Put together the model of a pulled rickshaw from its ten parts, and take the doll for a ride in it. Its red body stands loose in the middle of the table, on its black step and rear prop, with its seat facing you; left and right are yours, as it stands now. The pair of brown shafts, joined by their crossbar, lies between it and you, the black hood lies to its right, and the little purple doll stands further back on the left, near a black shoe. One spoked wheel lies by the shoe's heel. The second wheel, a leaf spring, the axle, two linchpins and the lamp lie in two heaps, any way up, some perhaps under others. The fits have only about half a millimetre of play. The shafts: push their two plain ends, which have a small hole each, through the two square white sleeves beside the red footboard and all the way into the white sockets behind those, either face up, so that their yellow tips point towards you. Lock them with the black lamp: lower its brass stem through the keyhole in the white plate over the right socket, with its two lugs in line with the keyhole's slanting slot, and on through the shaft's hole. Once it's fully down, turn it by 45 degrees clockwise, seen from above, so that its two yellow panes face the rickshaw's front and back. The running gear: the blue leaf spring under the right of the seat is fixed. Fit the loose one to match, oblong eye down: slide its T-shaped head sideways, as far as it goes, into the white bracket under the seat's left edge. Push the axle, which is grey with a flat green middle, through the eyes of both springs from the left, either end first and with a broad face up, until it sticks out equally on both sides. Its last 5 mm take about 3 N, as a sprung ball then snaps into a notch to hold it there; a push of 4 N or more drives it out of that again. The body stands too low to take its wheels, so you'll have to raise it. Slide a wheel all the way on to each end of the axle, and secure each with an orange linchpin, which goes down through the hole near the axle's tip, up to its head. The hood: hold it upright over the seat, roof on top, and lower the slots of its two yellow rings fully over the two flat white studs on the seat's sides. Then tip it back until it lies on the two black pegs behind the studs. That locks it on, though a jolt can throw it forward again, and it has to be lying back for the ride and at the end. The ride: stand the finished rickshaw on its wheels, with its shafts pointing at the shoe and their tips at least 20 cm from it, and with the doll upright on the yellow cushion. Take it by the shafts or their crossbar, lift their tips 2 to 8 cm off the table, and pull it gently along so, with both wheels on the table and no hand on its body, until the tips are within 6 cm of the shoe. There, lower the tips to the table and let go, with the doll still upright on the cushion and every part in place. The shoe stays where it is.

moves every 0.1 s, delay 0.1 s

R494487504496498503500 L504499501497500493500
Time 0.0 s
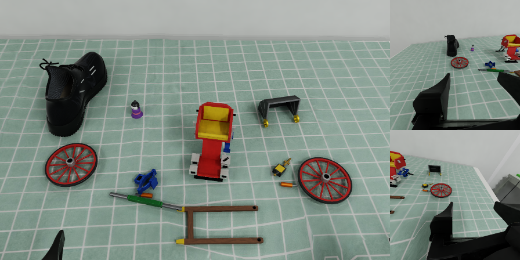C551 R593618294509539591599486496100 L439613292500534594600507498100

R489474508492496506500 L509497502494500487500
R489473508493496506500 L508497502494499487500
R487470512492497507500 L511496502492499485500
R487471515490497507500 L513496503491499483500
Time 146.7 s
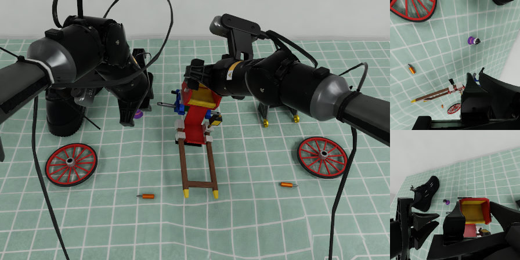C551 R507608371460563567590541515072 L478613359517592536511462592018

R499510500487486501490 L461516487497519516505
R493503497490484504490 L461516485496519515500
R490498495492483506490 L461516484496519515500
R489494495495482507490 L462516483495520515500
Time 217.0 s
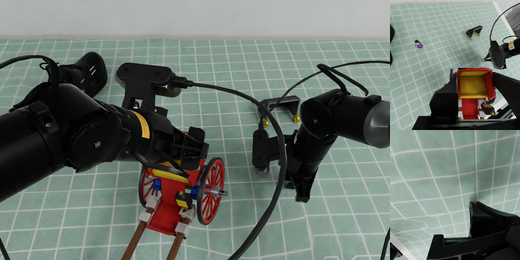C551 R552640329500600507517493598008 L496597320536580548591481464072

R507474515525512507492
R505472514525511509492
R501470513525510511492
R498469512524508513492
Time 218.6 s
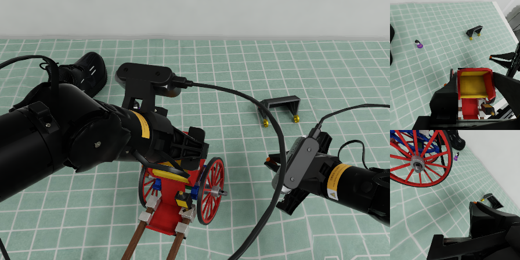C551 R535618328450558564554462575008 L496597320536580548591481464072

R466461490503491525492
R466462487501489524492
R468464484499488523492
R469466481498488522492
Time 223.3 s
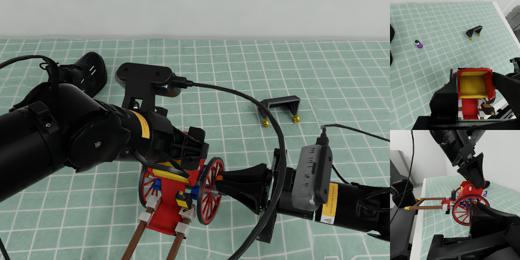C551 R511602309408520533534502594008 L496596320536580548591481464072

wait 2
R500502500
R500504500
R500506500
R501507500
R500505500
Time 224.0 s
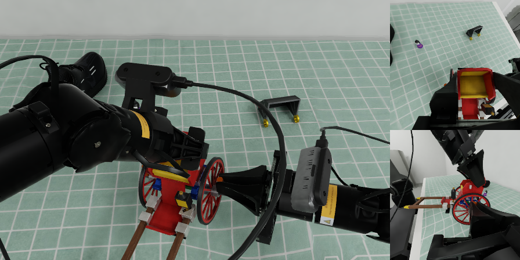C551 R511604309408520533534502594008 L496596320536580548591481464072

R500503500
hold
hold
hold
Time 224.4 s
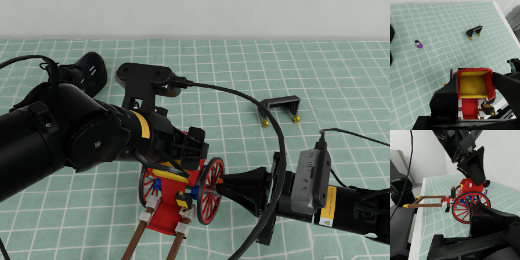C551 R511605309408520533534502594008 L496596320536580548591481464072

R500503499
R501505499
R501507499
R501507499
R501505499
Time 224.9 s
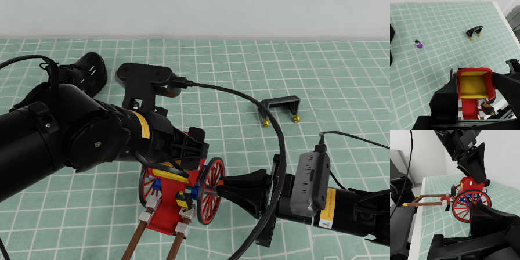C551 R511606309408520533534502594008 L496597320536580548591481464072

R500503499
R500502499
R500502499
R500503499
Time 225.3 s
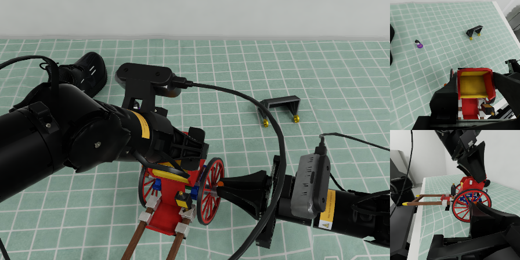C551 R511607309408520533534502594008 L496597320536580548591481464072

R500502499
R500502499
R500502499
R500502499
R500502500
R501502500
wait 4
R500500500500500500514
R499499500
R499499500500500500507
R499497500
R499497501
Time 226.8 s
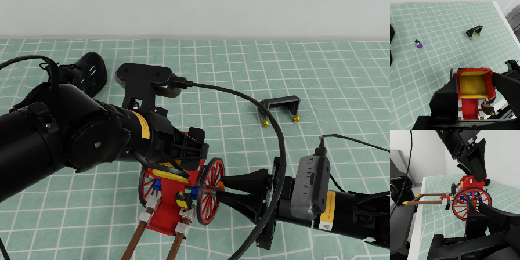C551 R512607308408520533534503594019 L496597320536580548591481464072

R499496501
R499496501
R499497501
R512494497
R524492493
R534494499502506497519
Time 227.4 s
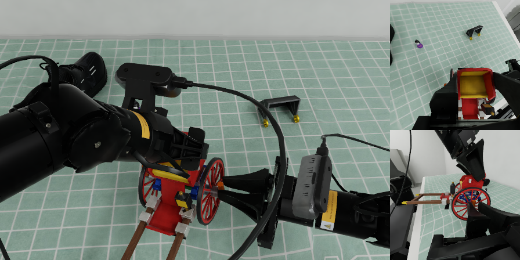C551 R514607309408521534535502594018 L496597320536580548591481464072

R536496506503511494519
R534500515503517492531 L506504500498506502490
R533504521502520490522 L512508500497512504490
R532504529501521490525 L516512500497516505490
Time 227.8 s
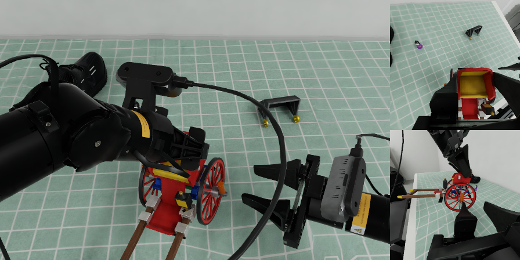C551 R523606310413525543543497590047 L496596320536580548591481463072

R532503535501522490516 L518515499496518505490
R523500526501515493508 L512513499496512504490
R519497530501514494509 L511511498496511503490
R518495535501514495508 L512511498496512502490
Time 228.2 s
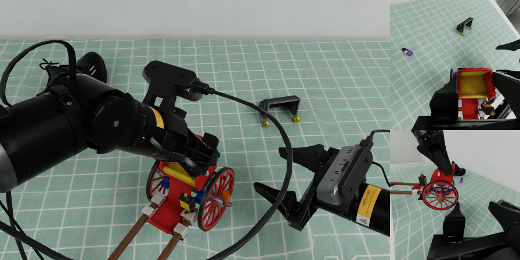C551 R532609318428534560561492579073 L502599320541582540583484447072

R517495536500514495500 L512510499497512502490
R517498539498514495500 L512511498497512502490
R517500542497514494500 L512510498497512501490
R517500544497515494500 L513510498497512501490
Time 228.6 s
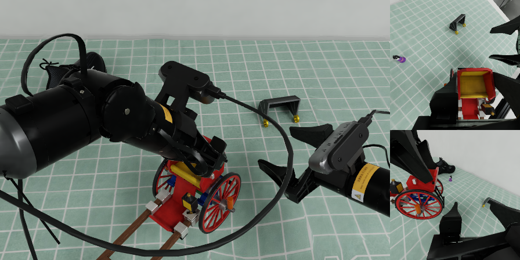C551 R538607330440539570572487569080 L506601321544583533576485436072

R518501544496515494505 L514510498497514501490
R519502544495516494505 L514510498497514500490
R518502541495514495500 L513509497497513500490
R519504540494515495500 L514509496497514499490
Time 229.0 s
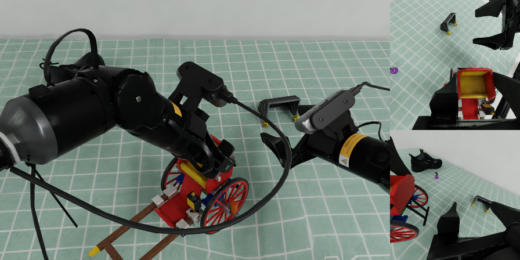C551 R543608344455546576581485557085 L510602321548583527566486426072

R520505541493515495500 L515509497498515499490
R518505535493513496500 L514508497498513499490
R519507534491514496505 L515508497498514498490
R519509536489515496505 L516508497498515497490
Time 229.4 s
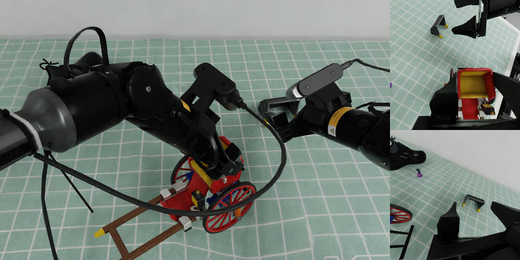C551 R548610356470554578588484545086 L514604321553582520554486417072

R516508527491512497500 L513507496498512497490
R515511525489511498500 L514506496499513496490
R515514526486512499500 L517505496499515495490
R514517528483513499505 L520505498500518494490
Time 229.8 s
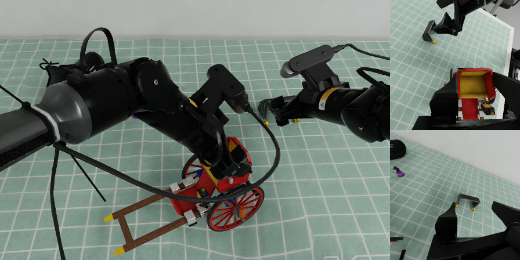C551 R552613365483564575593485535089 L519605322558580514541486410072

R513520525481513500505 L521505498501519493490
R508523519480511501505 L520504498502518492490
R505523515479510502500 L520503498502518492490
R500524510478507503500 L520501498503517491490
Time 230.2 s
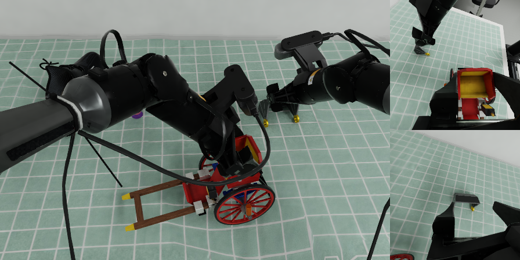C551 R555620374492578562597491524095 L525606323565575507522489403072

R497523506477505504500 L520500498503517490490
R497515502484503504500 L519499499504517489490
R499507500492501502500 L519498500504516489490
L516502499503514490490
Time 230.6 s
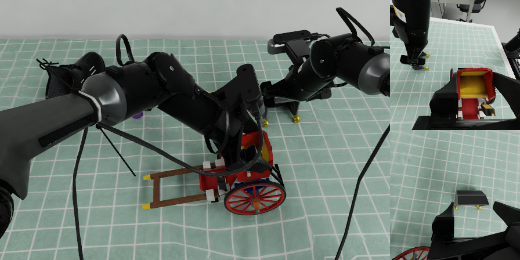C551 R554627375493590543598499519096 L531607326572569502505497400072

R502498502 L513506497502511491490
R502498502 L509508496500508493490
R502498502 L507506495499506494490
R502498501 L504506495497504496490
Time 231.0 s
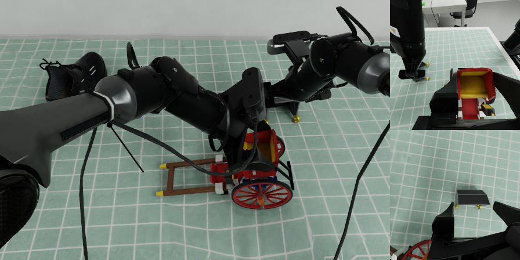C551 R554627375492590543598499519096 L534609327577564498495504400072

L503507494496502497490
L502509494496502498490
L502510494496502498490
L501508494496501498490
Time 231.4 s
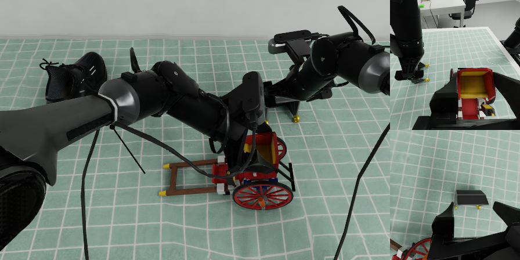C551 R555627376493590543598499519096 L535610327578563497493504400072

L501505494496501498490
L501503494496501498490
L501503493496501498490
L501503493496501498490
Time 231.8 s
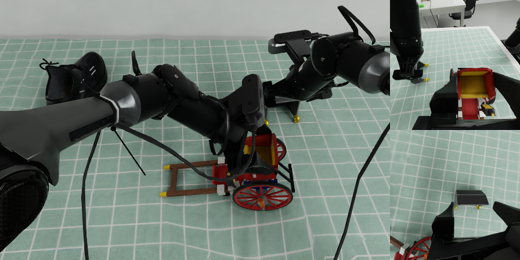C551 R555627376492590543598499519096 L535611328578563498494504400072

L501503493496502498490
L500502494496502499490
L500502495497502499490
L500502495497501500490
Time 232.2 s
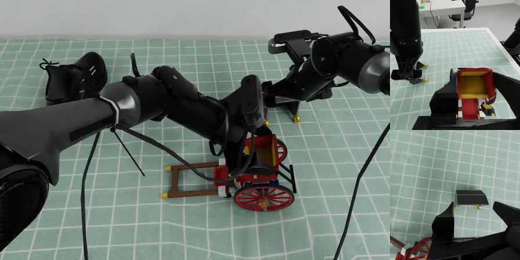C551 R555627376492590543598499519096 L535612327579561497494503400072

L500502496
L500502497
L500502497
L500501498
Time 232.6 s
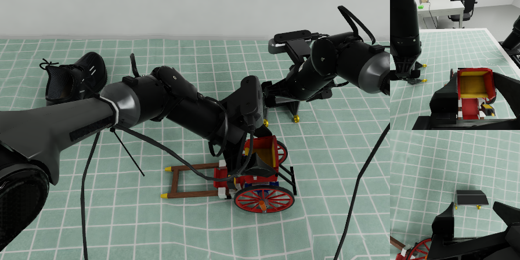C551 R555627376492590543598499519096 L535612326579561496493502400072

L501501498
L500501499
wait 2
L500501500500500500514
L499500500
L499500500501500500523
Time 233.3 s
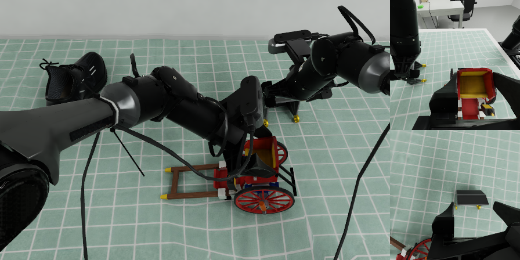C551 R555627376492590543598499519096 L535611326579561495493501400078

L499501501502500501512
L499502502502500501506
L499501502
L499501502
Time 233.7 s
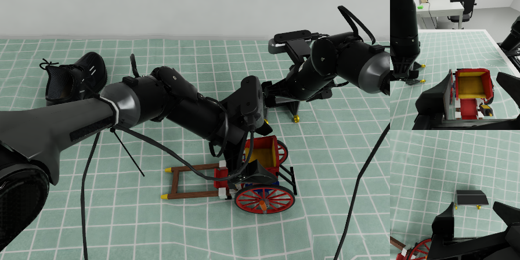C551 R555627376492590543598499519096 L535611326579560495493501400096

L499501502
L488494502
L478486502
L469485511500498502500
L463488520499496503500
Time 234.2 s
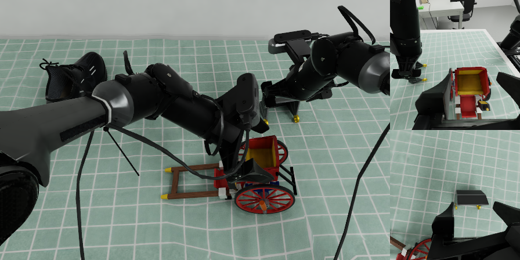C551 R555627376492590543598499519096 L532609326579561496493502400096

L470494518498495504500
L473501523498494504488
L475506528498492505488
L474511532497491506494
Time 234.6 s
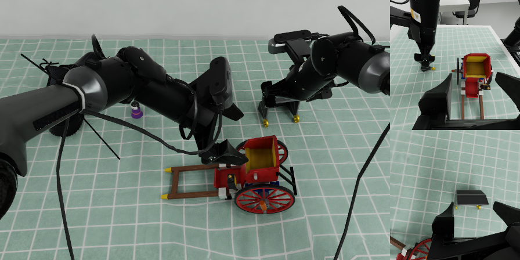C551 R555627376492590543598499519096 L522607333577564501499502400088

L480512525497493505500
L478515525496492505491
L475515527496491505491
L471516531497490506500
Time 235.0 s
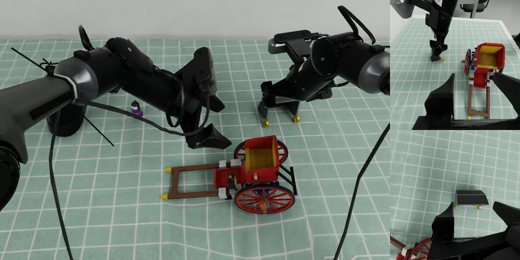C551 R555627376492590543598499519096 L515610342573568507508501400078

L478513523497492504500
L475513524497492504492
L472514526497491505492
L468516530497489506500
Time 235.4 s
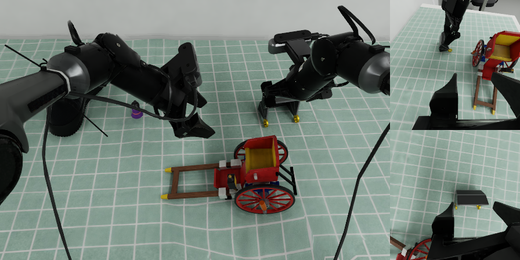C551 R555627376492590543598499519096 L507613349568572512517500401070

L475513523497491505500
L473513522498491504492
L469514524498490504492
L465515528498489505500
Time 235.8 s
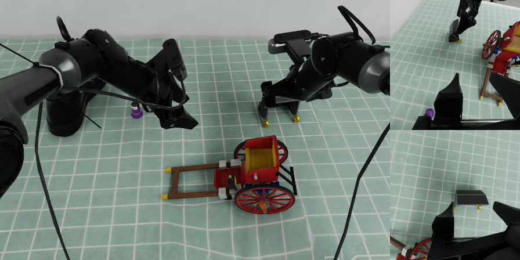C551 R555627376492590543598499519096 L499616356563576516526499404063

L472512522498491504500
L471512522498491504492
L467513523498490505492
L463515525498489505500
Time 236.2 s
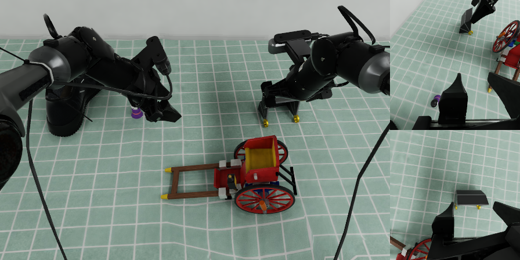C551 R555627376492590543598499519096 L490619362558579520535498406055

L471512519498491504500
L469512519498490504492
L465512520498489504492
L462513522498489505500
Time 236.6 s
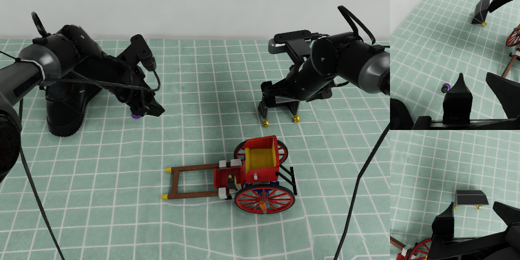C551 R555627376492590543598499519096 L480622368552582524544498410048

L468512518499491504500
L471511515499492503493
L475509512499493503493
L477508512499493503500
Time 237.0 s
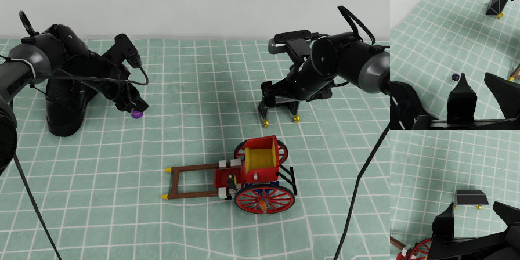C551 R555627376492590543598499519096 L471625372546584527552499415041

L479508511499494502500
L481508510499494502500
L484507509500495501500
L486506507500496501500
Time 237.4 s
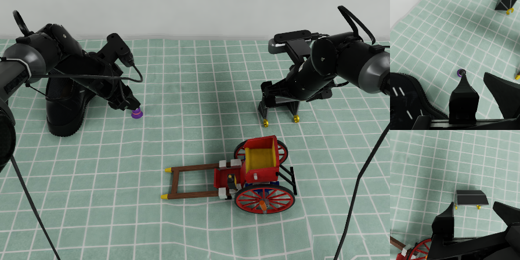C551 R555627376492590543598499519096 L466626374543585529556500417039

L487506507500496501500
L487506507500496502500
L486506508499496502500
L489505507500497501500
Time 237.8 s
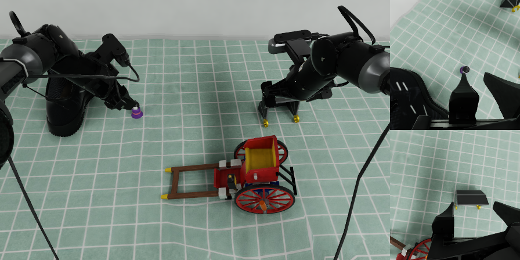C551 R555627376492590543598499519096 L464627375542586530558500418039

L492505505
L494505503
L495505503
L496505503
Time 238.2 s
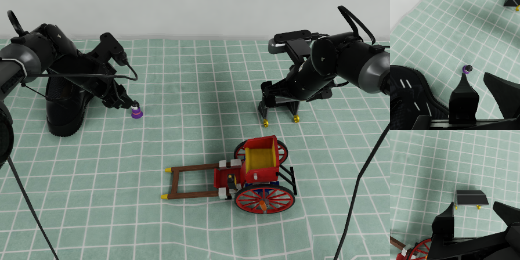C551 R555627376492590543598499519096 L462627376540586531559501419039

L496505503
L496504503
L497501502
L499499502
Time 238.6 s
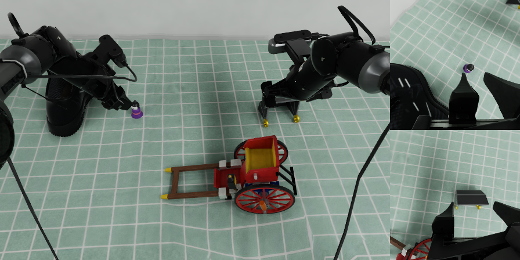C551 R555627376492590543598499519096 L461629377540586530560500420039

hold
hold
hold
hold
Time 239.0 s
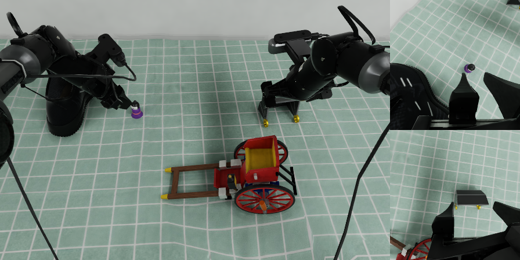C551 R555627376492590543598499519096 L461628377540586531560501420039

hold
L506509503
L510516505
L509517505
L511516504499500500500
L511513504
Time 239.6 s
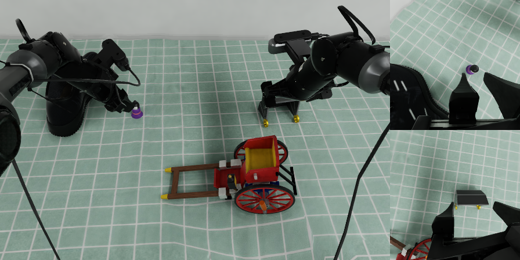C551 R555627376492590543598499519096 L462633379539587531560501420039

L510511504
L508509503
L507508503
L507507503
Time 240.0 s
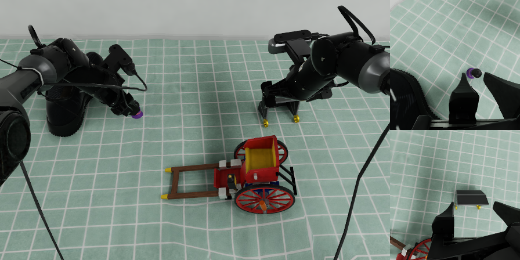C551 R555627376492590543598499519096 L464636380539587531560501420039

L507507503
L507507503
L506506502
L505503501
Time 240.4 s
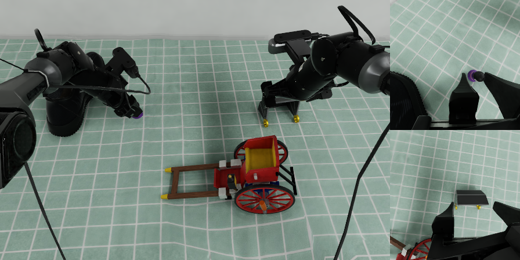C551 R555627376492590543598499519096 L465639381539587531560501420039

L504501500
L504499500
L504499500
L504499500
L503499500
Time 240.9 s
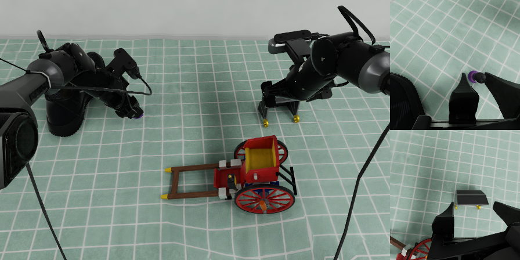C551 R555627376492590543598499519096 L465640381539587531560501420039

hold
hold
hold
hold
L500500499500500500461
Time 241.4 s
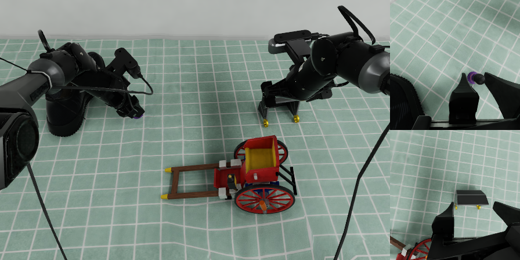C551 R555627376492590543598499519096 L466640381539587531561501420039

L500500499500500500461
L500501499500500500477
L500501499500500500481
L500501499500500500481
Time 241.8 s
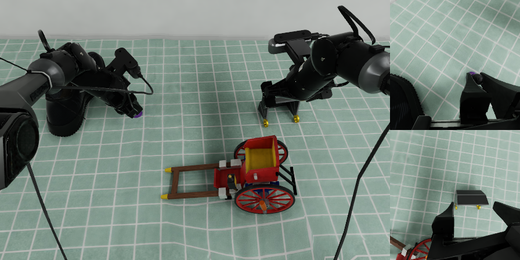C551 R555627376492590543598499519096 L466640381539587531561501421020

L500501499499500500481
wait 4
L502487497
L505474496500502500490
L516470490500504500490
L527469485501506500490
L535472481501506499490
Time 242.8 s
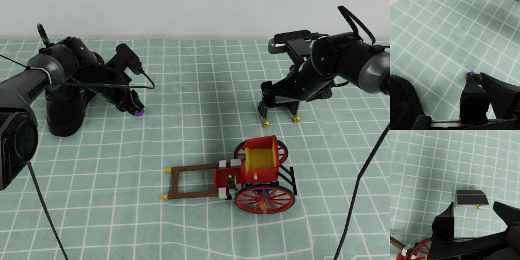C551 R555627376492590543598499519096 L468636380540587529560499420020

L536478476500507499490
L534481474500506499490
L533482473500506499490
L533481472500506498490
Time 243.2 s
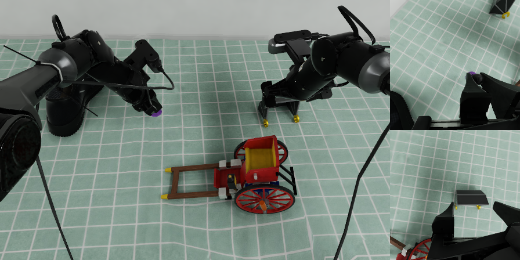C551 R555627376492590543598499519096 L481629372543586526553498415020

L532481472500506498490
L531481472500506498490
L521485482500504498490
L520485480500504498490
